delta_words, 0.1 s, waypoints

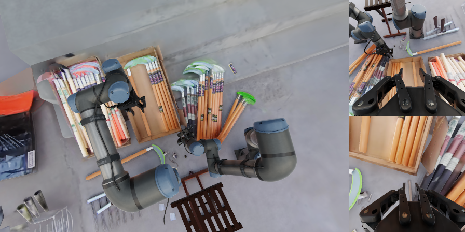R 56 1212 99, -23 91 34, 83 1 56, 29. L -205 863 201, 18 88 -43, -97 9 -23, 51. Camera 1295, -1 98 20, 100 1 0

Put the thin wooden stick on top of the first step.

R right 2 down 2 tipaway 0 L down 1 tipaway 0 open 1
